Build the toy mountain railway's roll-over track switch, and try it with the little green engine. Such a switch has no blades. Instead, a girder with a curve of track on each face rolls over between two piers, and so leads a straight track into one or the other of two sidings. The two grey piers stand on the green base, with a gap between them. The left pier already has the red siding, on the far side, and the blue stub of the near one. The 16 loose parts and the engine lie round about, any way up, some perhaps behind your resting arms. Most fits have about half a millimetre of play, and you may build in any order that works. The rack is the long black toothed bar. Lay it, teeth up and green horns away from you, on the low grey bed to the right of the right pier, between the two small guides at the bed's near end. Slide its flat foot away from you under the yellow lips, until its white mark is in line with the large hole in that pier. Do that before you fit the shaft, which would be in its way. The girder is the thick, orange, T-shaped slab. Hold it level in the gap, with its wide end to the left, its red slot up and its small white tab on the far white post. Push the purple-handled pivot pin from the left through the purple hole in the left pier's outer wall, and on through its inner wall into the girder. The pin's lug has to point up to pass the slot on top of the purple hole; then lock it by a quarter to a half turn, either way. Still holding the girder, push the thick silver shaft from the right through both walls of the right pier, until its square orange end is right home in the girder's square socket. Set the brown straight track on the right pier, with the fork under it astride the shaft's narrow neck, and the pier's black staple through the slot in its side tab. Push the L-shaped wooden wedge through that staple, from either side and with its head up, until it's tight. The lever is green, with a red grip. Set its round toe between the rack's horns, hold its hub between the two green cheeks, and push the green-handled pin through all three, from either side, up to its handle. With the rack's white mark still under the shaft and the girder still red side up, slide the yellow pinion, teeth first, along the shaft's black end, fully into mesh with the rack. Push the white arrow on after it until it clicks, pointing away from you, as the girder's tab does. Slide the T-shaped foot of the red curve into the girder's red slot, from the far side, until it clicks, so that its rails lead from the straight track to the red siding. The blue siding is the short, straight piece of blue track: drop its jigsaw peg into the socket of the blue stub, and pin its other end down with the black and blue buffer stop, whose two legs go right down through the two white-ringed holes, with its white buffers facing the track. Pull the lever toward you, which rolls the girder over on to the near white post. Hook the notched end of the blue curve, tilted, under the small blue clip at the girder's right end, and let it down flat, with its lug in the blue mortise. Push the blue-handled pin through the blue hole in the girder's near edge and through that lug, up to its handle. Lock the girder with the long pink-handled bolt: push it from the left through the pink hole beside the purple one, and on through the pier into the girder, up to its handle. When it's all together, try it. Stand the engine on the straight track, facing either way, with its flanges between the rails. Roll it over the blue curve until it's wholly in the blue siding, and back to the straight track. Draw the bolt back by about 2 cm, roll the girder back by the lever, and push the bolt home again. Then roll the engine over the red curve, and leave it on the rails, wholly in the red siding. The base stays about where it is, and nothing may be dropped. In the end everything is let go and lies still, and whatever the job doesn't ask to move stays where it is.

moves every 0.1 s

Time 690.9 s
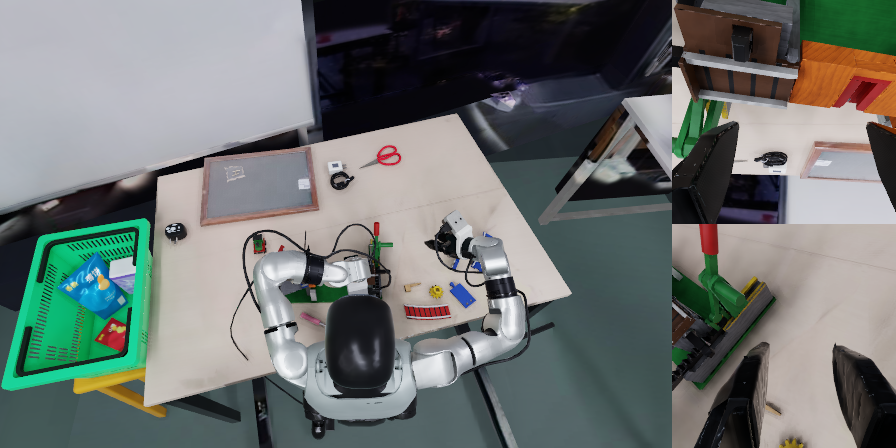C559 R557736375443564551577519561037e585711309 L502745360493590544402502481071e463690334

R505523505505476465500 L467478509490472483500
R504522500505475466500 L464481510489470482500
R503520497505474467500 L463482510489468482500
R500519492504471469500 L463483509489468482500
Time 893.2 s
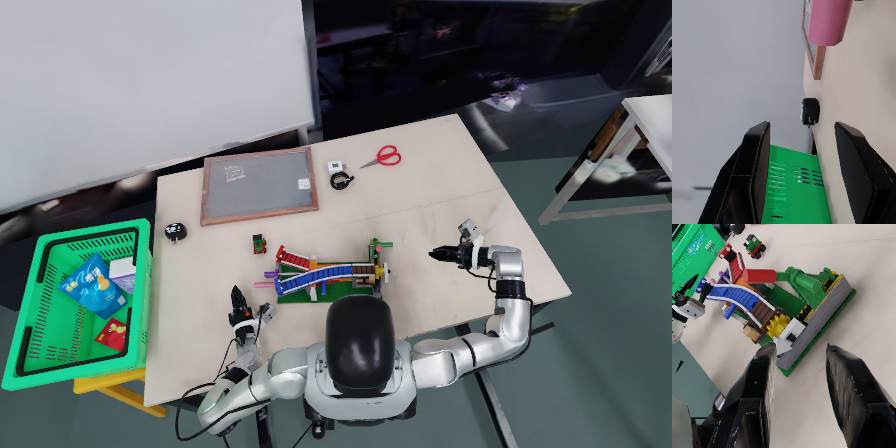C559 R556732363416543532553558562030e586710307 L422756348465508593506600494036e432727271

L438487513495466484500
L443488511495466481500
L455492511495468477500
L464496510495470474500
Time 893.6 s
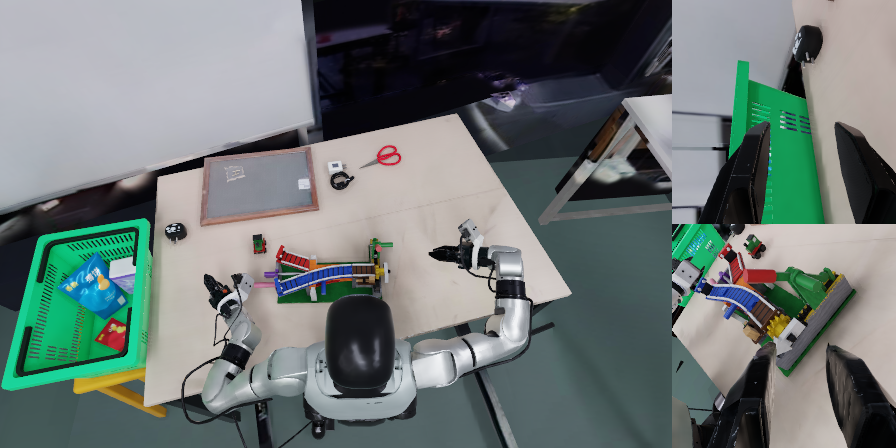C559 R556732363416543532553558562030e586710307 L407752354439522576528596495036e431730279

L478502511495473470500
L487507511495475468500
L502512515495480466500
L512515518495483464500
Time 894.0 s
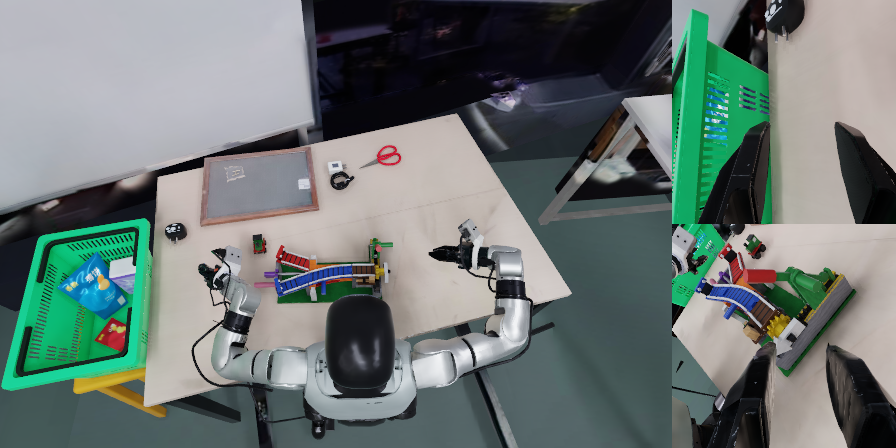C559 R556732363416543532553558562030e586710307 L405752362435552555566575506036e434730300

L526517522496487463500
L536518525496490462500
L546516527498495462500
L552515529499498461500
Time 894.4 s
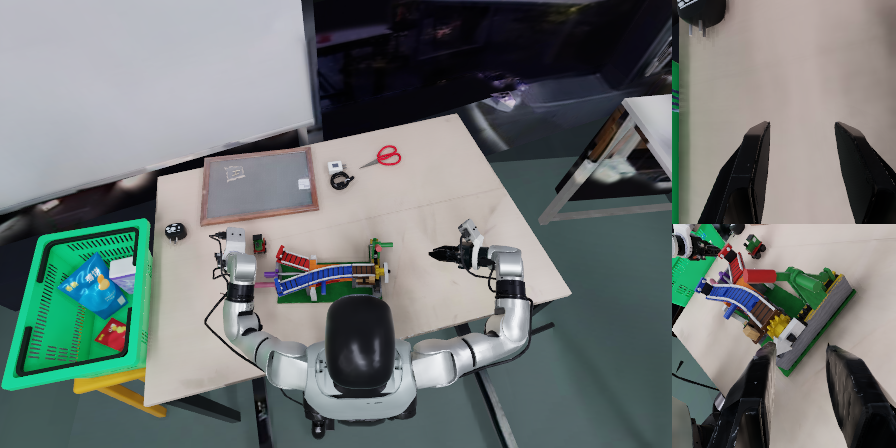C559 R556732363416543532553558562030e586710307 L418756372460578547591539513036e439726315

L553512528501501465500
L549507526502502469500
L539502521503502477500
L531498517503502483500
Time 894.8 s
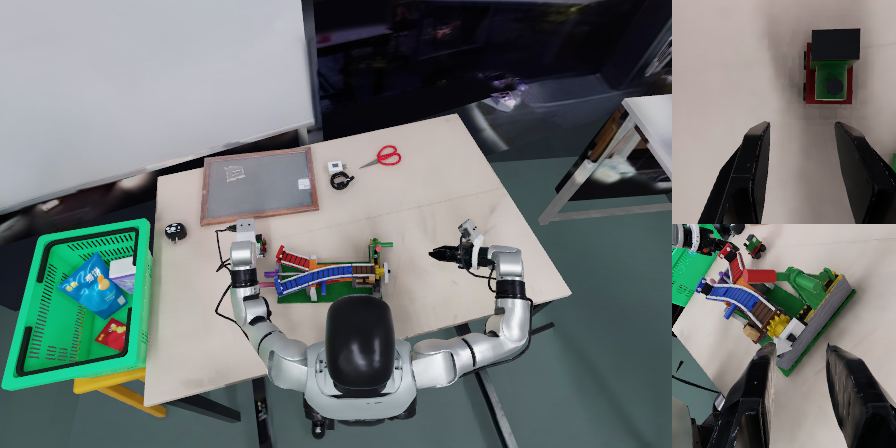C559 R556732363416543532553558562030e586710307 L433760379488587548599507512036e444723322

L518496511503502490500
L510494508502502495500
L506493507502502498500
L503493506
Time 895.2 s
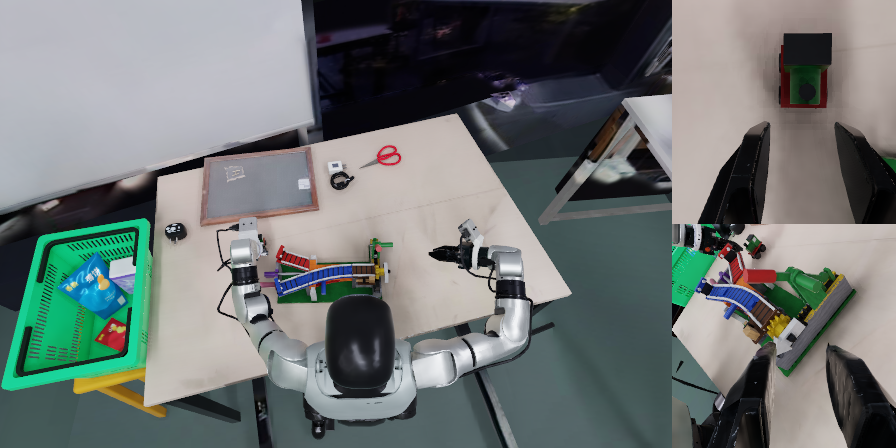C559 R556732363416543532553558562030e586710307 L436760380494588547599501512036e445723323

L503493506
L503492506
L503495504
L502497502
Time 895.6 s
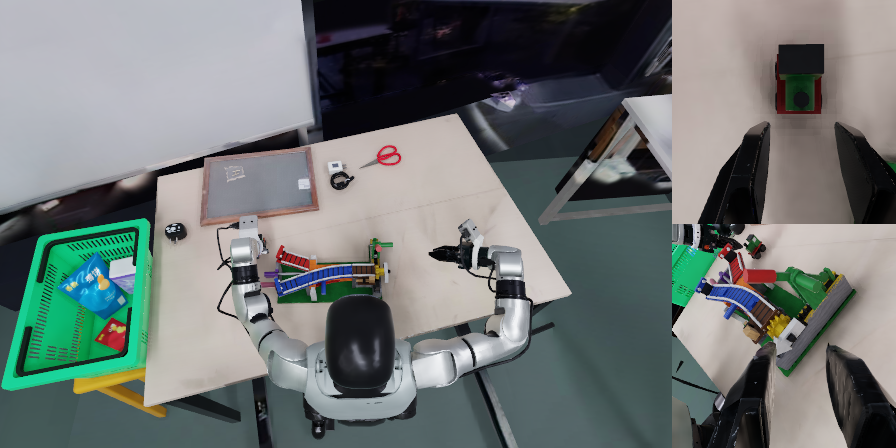C559 R556732363416543532553558562030e586710307 L437759381495587549599500511036e445722324

L501498501
L501498501
hold
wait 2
L499507504
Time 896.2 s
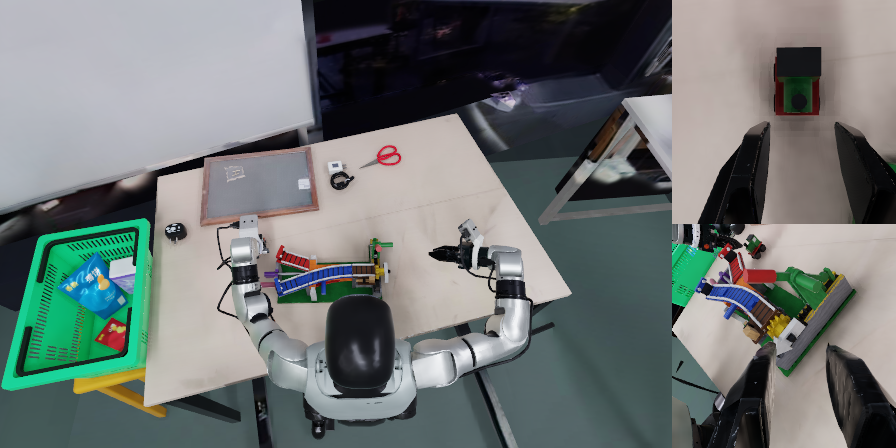C559 R556732363416543532553558562030e586710307 L437759382495587549599500510036e445722324

L498512507
L497514508
L497513507
L497512506
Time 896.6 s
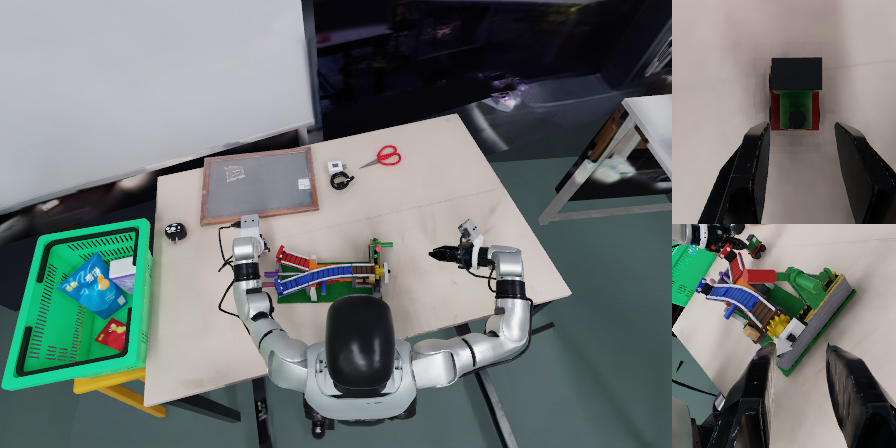C559 R556732363416543532553558562030e586710307 L437762384496587550599499510036e446721325

L497511505
L497509503
L497508503
L497508503
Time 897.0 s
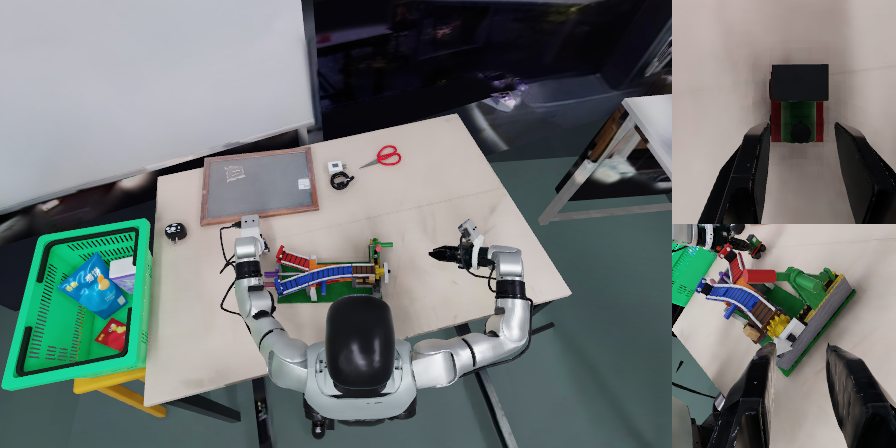C559 R556732363416543532553558562030e586710307 L437765386496587550599499510036e447721326

L498508503
L498506502
L498504501
L498503500
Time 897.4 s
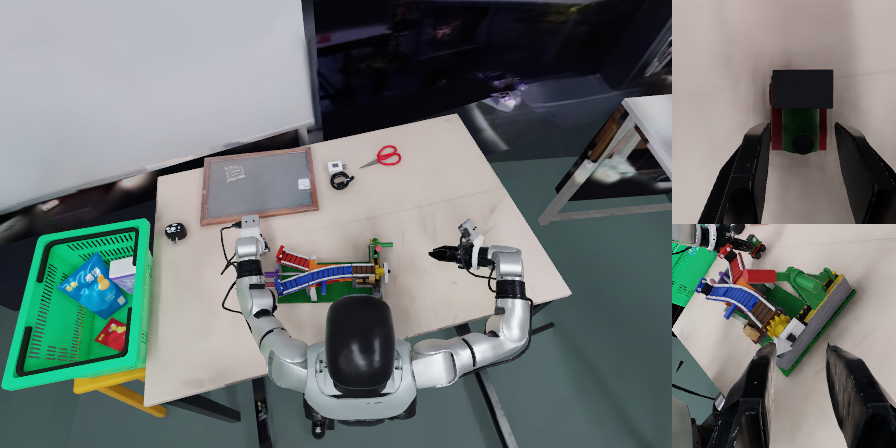C559 R556732363416543532553558562030e586710307 L436766386496587550599499511036e447720326

L499502500
hold
L499502499500500502465
L499501500500500502465
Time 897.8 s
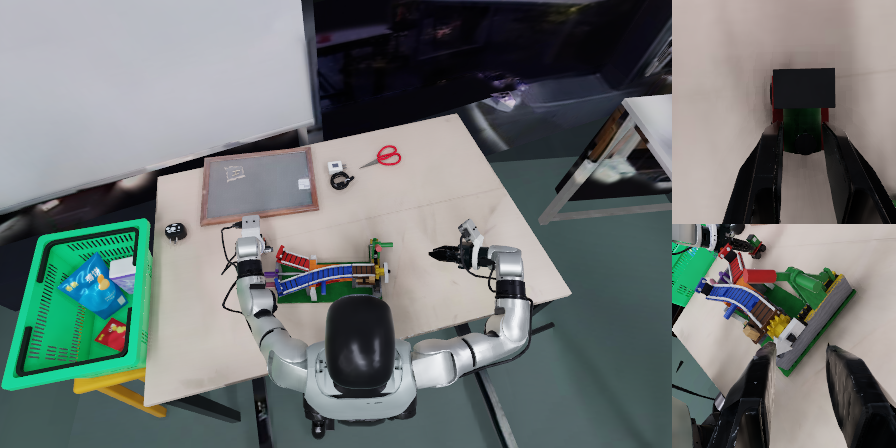C559 R556732363416543532553558562030e586710307 L436767386495587550599500510021e448721326

L499500500500500501479
L499501499499499500482
L499501499500500500482
L499500499500500500482
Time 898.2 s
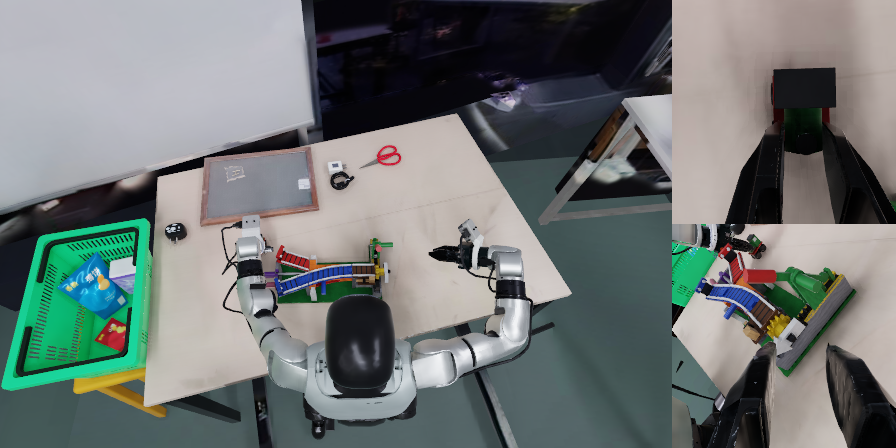C559 R556732363416543532553558562030e586710307 L436767387495587550599500510020e448721326

hold
hold
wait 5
L501490499
L500479498
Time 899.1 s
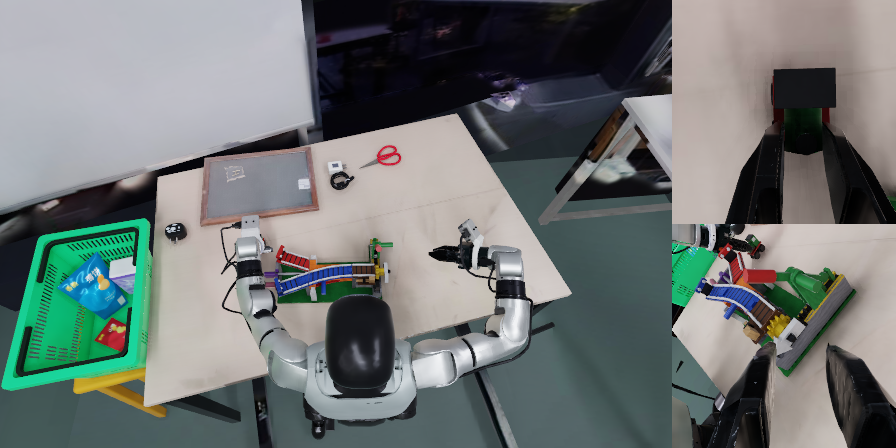C559 R556732363416543532553558562030e586710307 L436766386495587549599500511020e447721326

L503463504503506500490
L508451511506513499490
L518445516508523499490
L528447516509530499490
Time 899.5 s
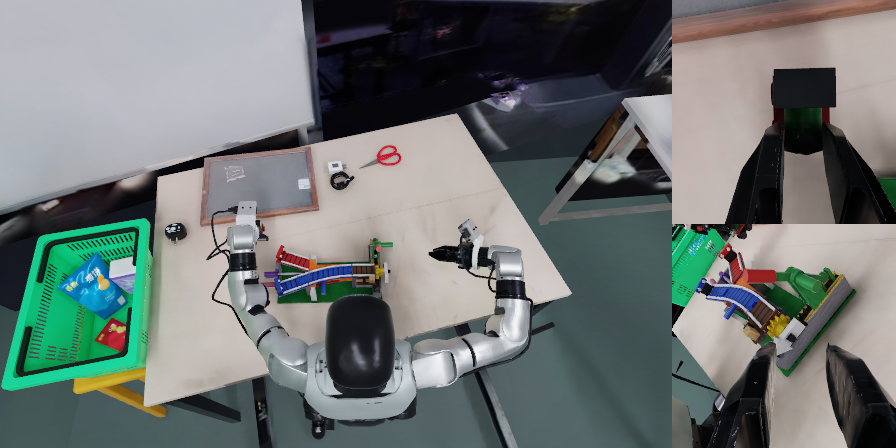C559 R556732363416543532553558562030e586710307 L439747390505582557600498493020e445711327

L540452511509536500490
L546457505508538501490
L556464497506539501490
L561470491505538502490
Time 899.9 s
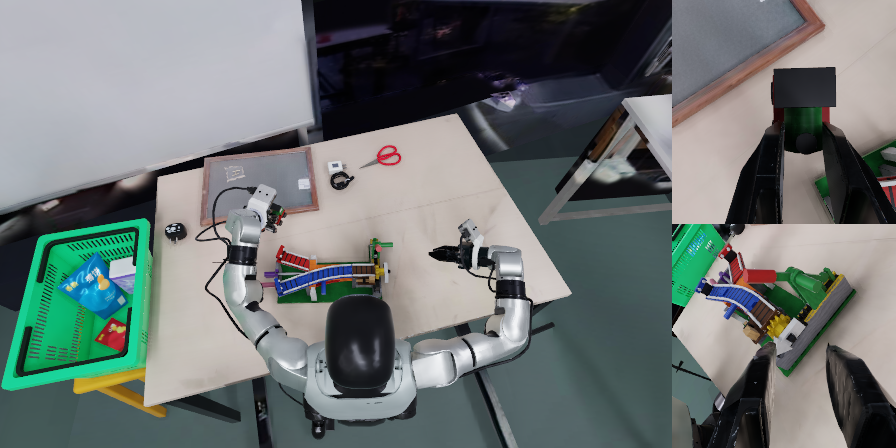C559 R556732363416543532553558562030e586710307 L455732390532577555587500450020e444704327

L563479483503537503490
L565484478503536503490
L564491472501535503490
L565496469500534503490
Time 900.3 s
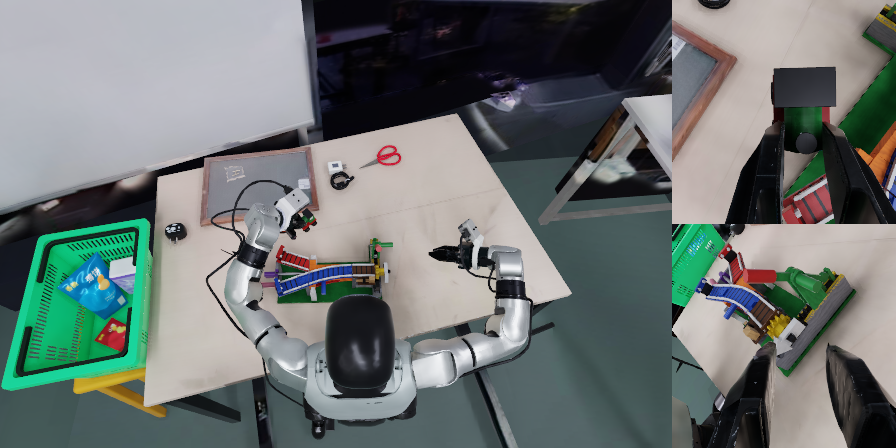C559 R556732363416543532553558562030e586710307 L475729382549579538558504419020e445703327

L565502465499533504490
L562506463498531505490
L558511461497529506490
L555515461497528507490
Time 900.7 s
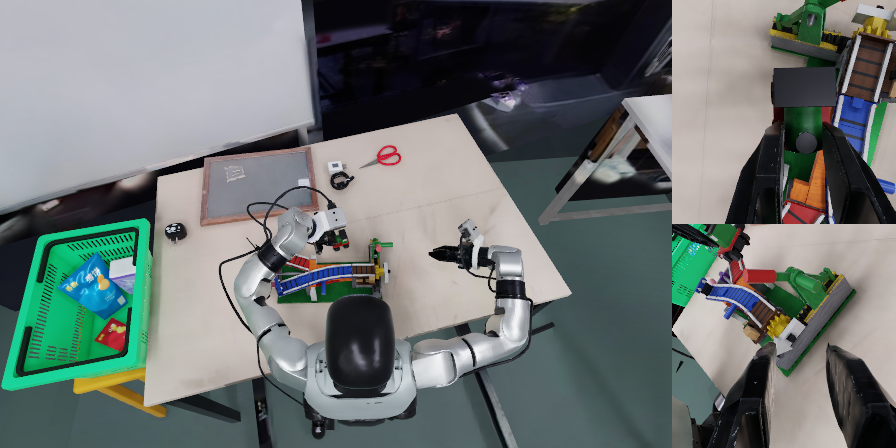C559 R556732363416543532553558562030e586710307 L496733369553583515522504403020e450704331

L547518466497524506490
L540519472497520505490
L525518483498512503490
L515516493500506501490
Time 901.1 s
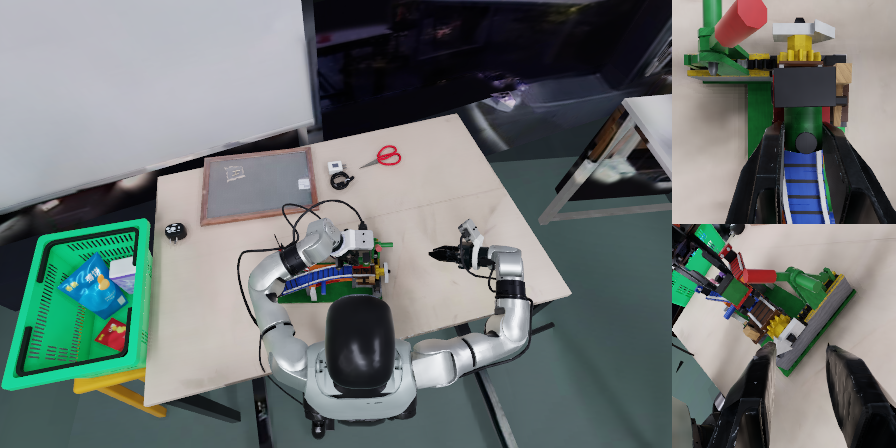C559 R556732363416543532553558562030e586710307 L508740359549587499499499400020e456706334

L507508499
L505501502
L504496503
L503496504
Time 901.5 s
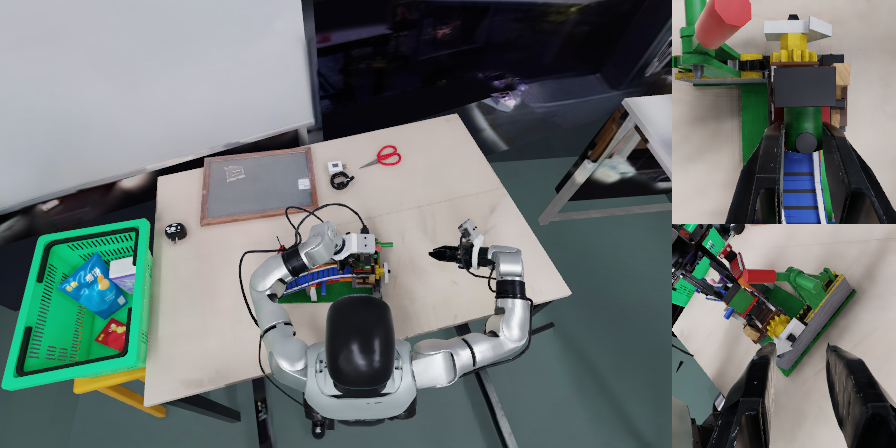C559 R556732363416543532553558562030e586710307 L509743359548588498498499400020e457707334

L503496503
L503496503
L503496504
L502497503
L501498502
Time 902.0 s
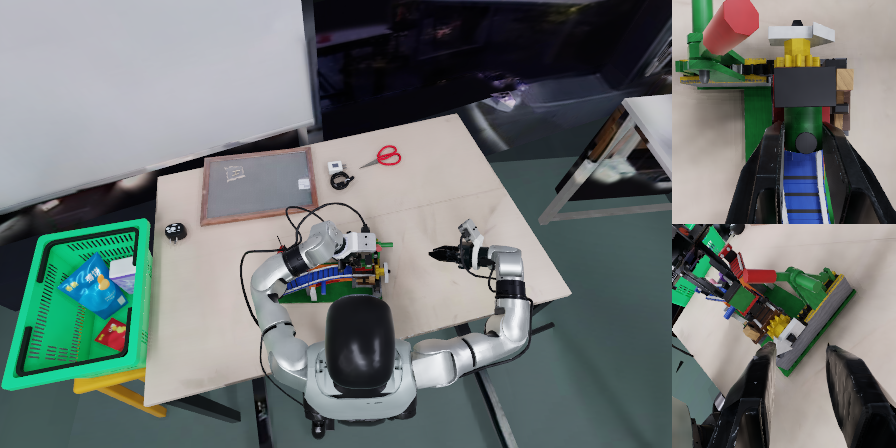C559 R556732363416543532553558562030e586710307 L509742359549587499498500400020e457708334

L501498501
hold
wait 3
Le505513501
Le508519501
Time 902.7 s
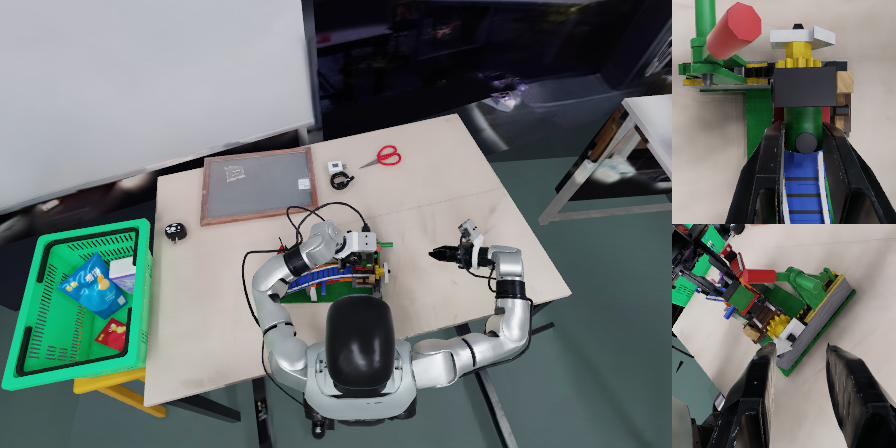C559 R556732363416543532553558562030e586710307 L510742359550587499498500400020e458709334

hold
L497498502
L499500498
L501502496
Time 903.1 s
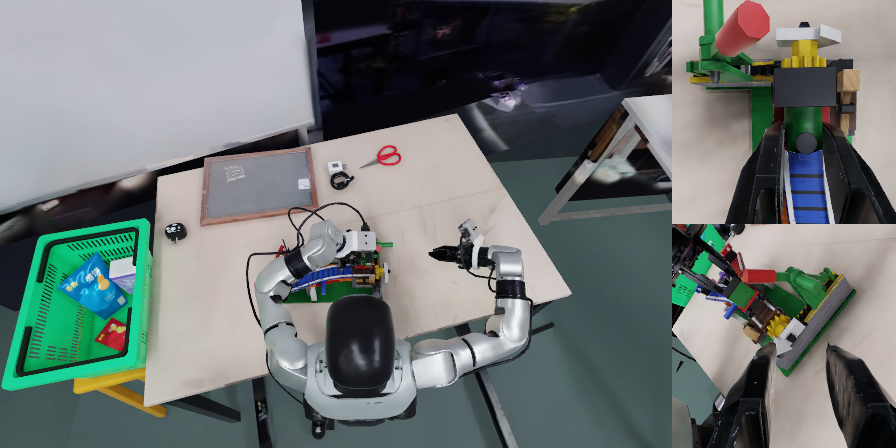C559 R556732363416543532553558562030e586710307 L509741360549587501499502400020e459711334

L501502497
hold
hold
hold
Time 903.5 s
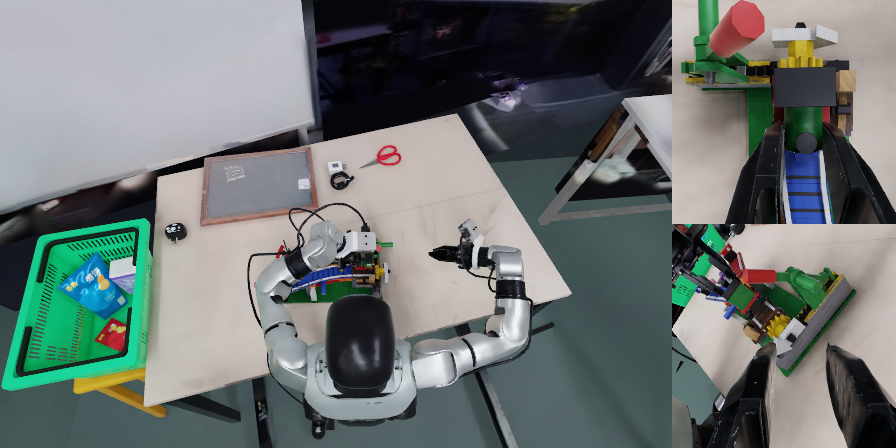C559 R556732363416543532553558562030e586710307 L509741360549587500499501400020e459712334

hold
hold
L500503499
L499506499
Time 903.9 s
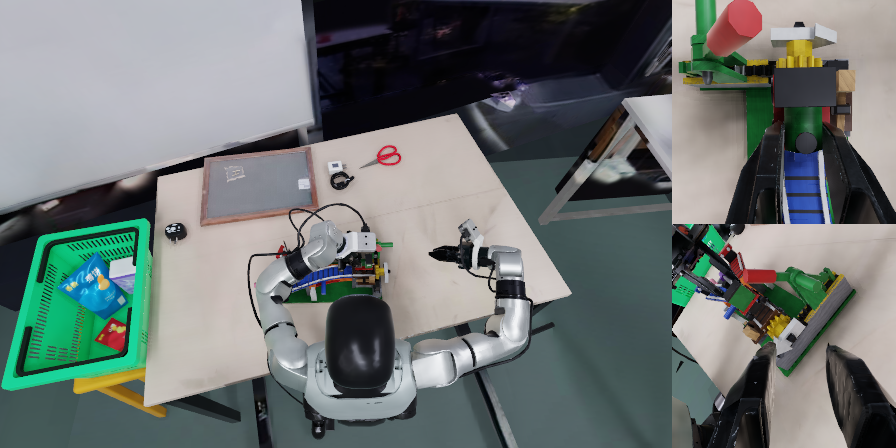C559 R556732363416543532553558562030e586710307 L509742360550587500498500400020e459712334

L499506499
L499505500
L499504501500501500490
L499505501e497497500
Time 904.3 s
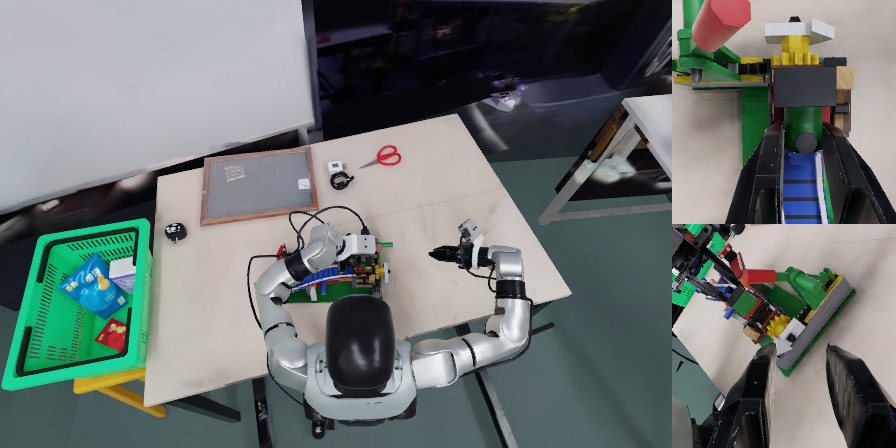C559 R556732363416543532553558562030e586710307 L509744359550587499498500400020e458714334

L499505501e497496500
L500504498
L500502499
L499502499
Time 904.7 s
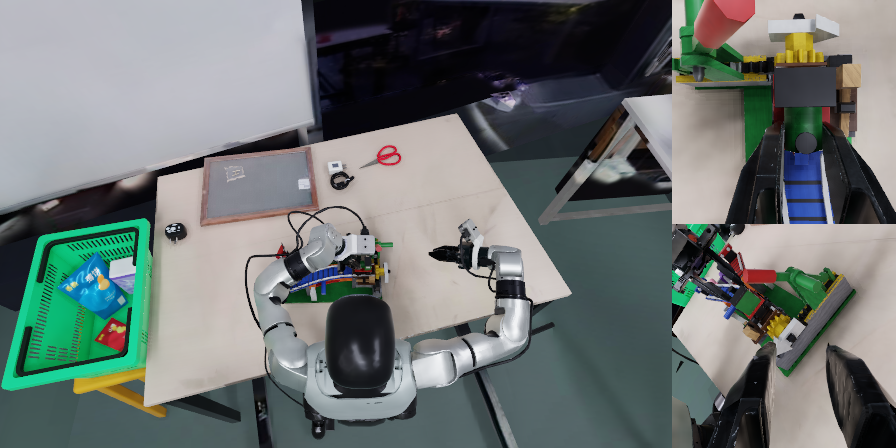C559 R556732363416543532553558562030e586710307 L509745360550587500498501400020e458713333

L499502499
L499502499
hold
hold
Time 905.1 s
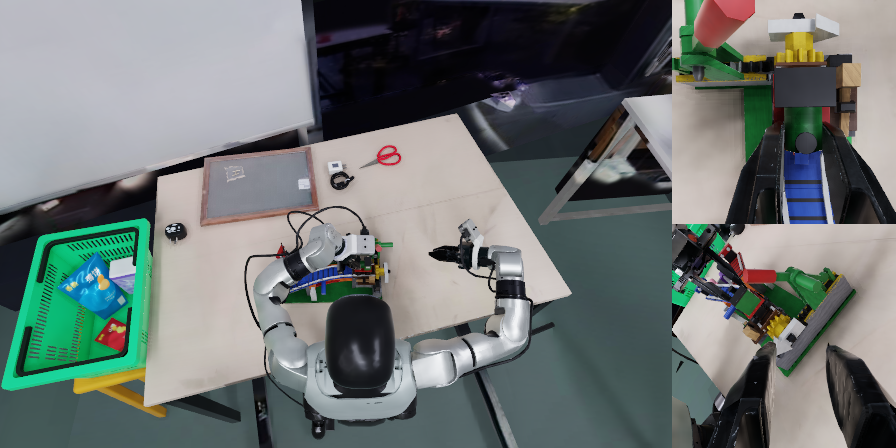C559 R556732363416543532553558562030e586710307 L509745360550587500498501400020e457713333

hold
hold
L487502499
L475502499
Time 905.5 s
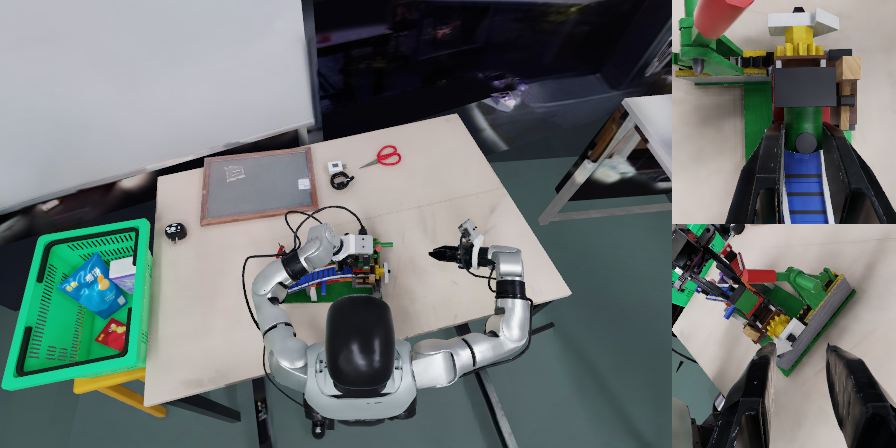C559 R556732363416543532553558562030e586710307 L506745360550587499497501400020e455713332

L467502498499496500490
L466502497499493500490
L465502495500490500490
L466502494500489500490
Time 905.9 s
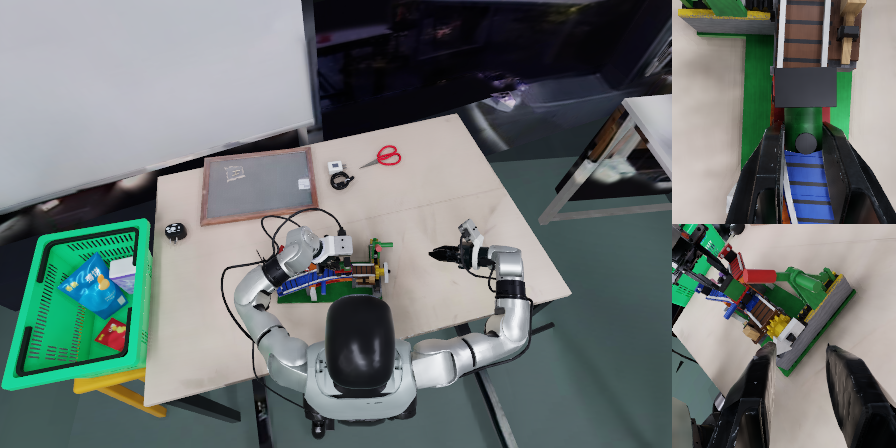C559 R556732363416543532553558562030e586710307 L494745359549587504506501400020e446713327

L466502493499488500490
L467501493499488500490
L467501491499488500490
L467501490500488499490
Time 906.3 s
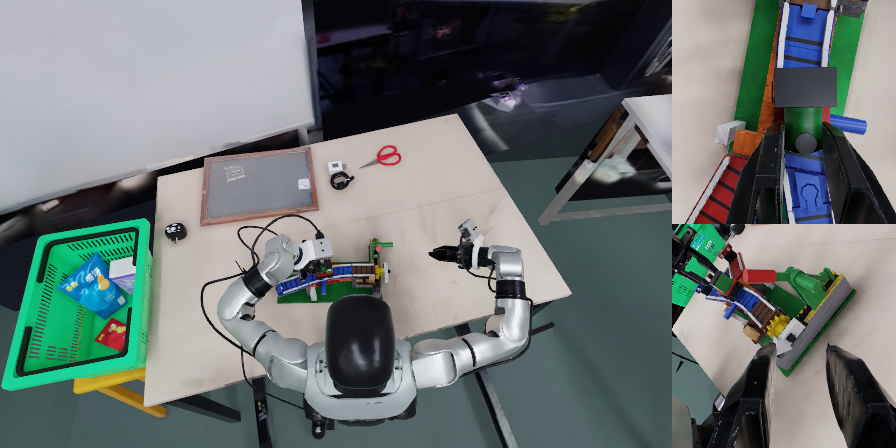C559 R556732363416543532553558562030e586710307 L483745357548587510519500402020e438713321

L467501489500489499490
L467501488500489499490e480494471
L480501492499493500490e488494481
L482501492499496500490
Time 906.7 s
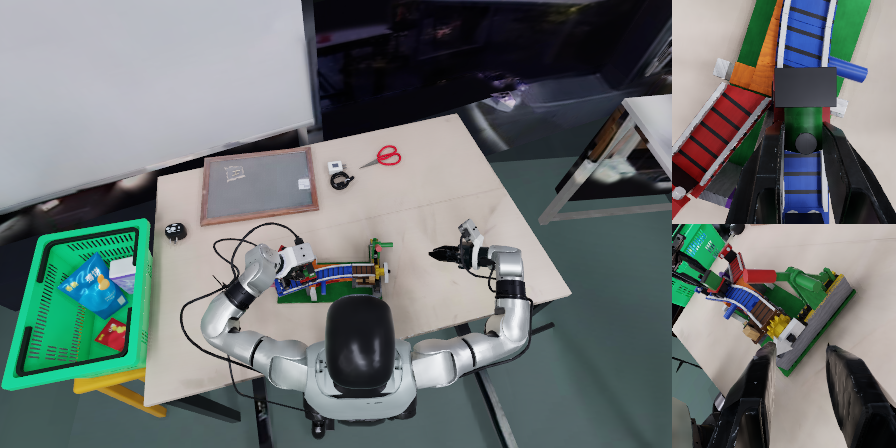C559 R556732363416543532553558562030e586710307 L472745353547587516531500405020e431711311

L483502493
L480501492
L486501494
L489501494
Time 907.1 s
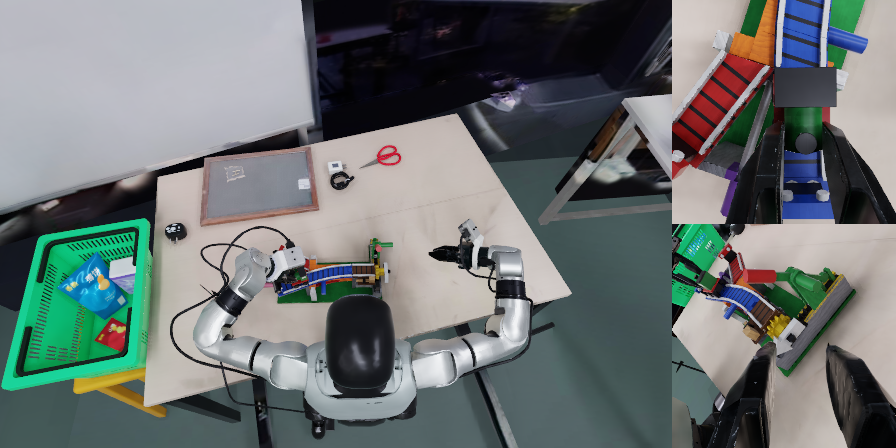C559 R556732363416543532553558562030e586710307 L466745351546587517531501405020e429710306

L489501495
L490501495
L491501495
L491501495
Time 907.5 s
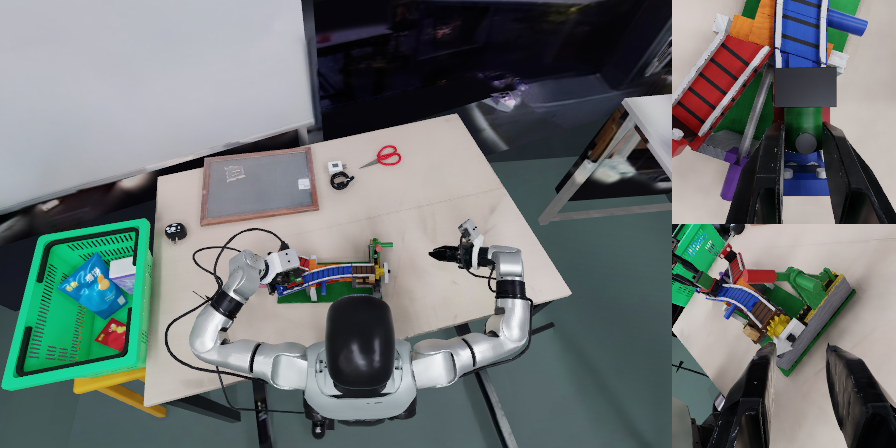C559 R556732363416543532553558562030e586710307 L463745349546587517531501405020e428709303

L491501495
L492501496
L495501497
L497501498
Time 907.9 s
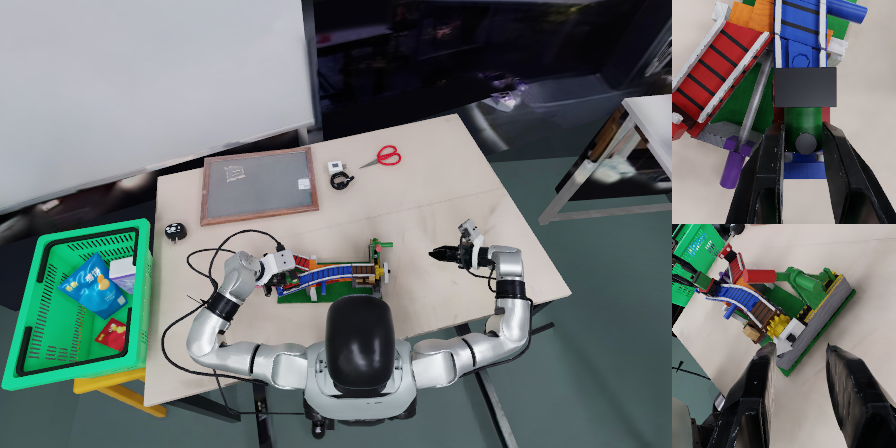C559 R556732363416543532553558562030e586710307 L461745348547587516531501405020e427708301

L498501498
L498502498
L498502498
L498501498
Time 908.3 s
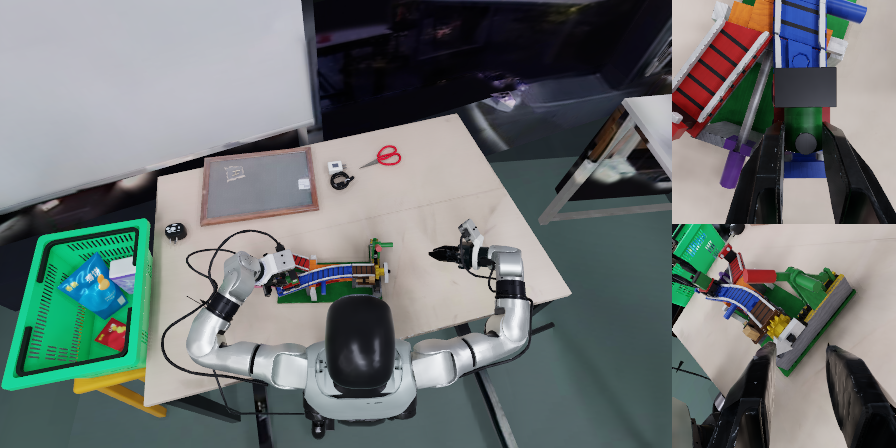C559 R556732363416543532553558562030e586710307 L460745348547587516531501405020e427708300

L499501498
L500501498
L500501499
L500501499
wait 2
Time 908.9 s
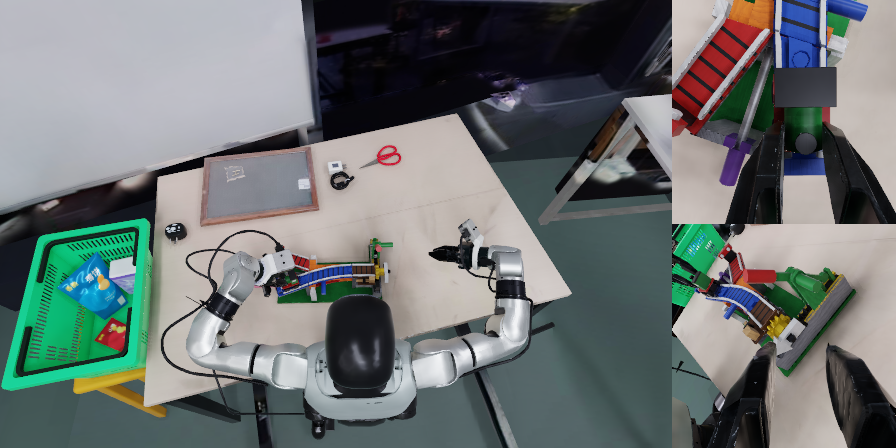C559 R556732363416543532553558562030e586710307 L460745348547587516532501405020e427708301

L512502503
L523502507499499500490
L531502511
L531503512
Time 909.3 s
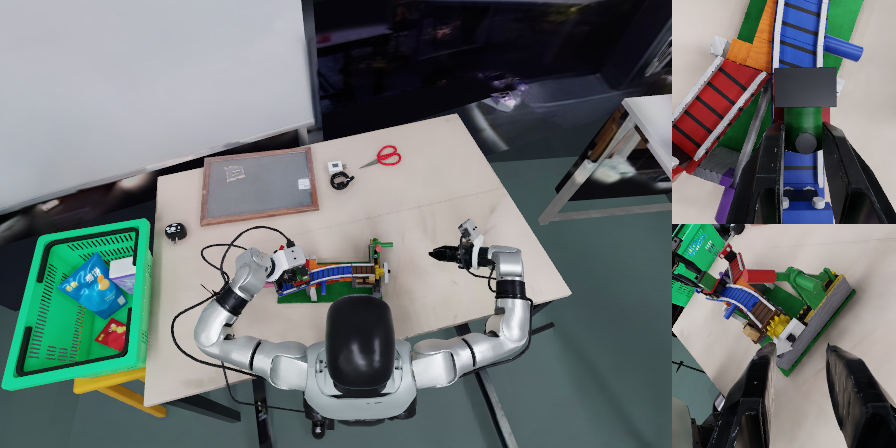C559 R556732363416543532553558562030e586710307 L469745351549586516532499405020e430711308

L531503513500503502490
L530502512500507502490
L530502511500510502490
L531502511500511502490
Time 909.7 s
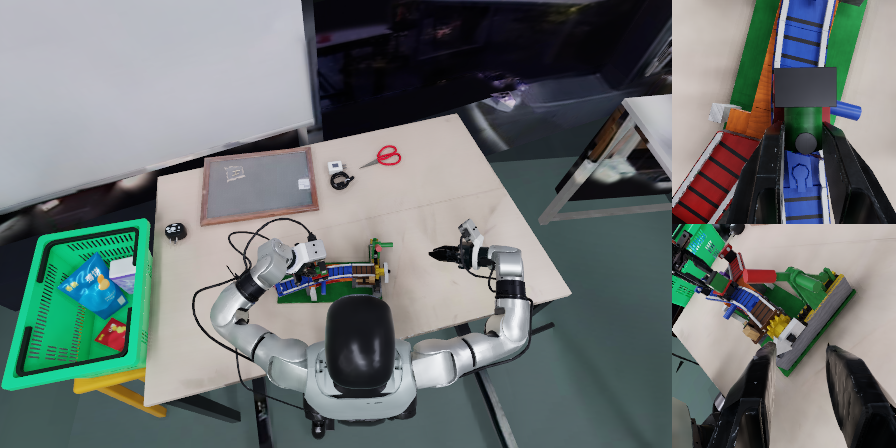C559 R556732363416543532553558562030e586710307 L481745355549586511523499403020e436712318

L532502510501511502490
L532502509501511502490
L532502508501511502490
L533502507501511502490
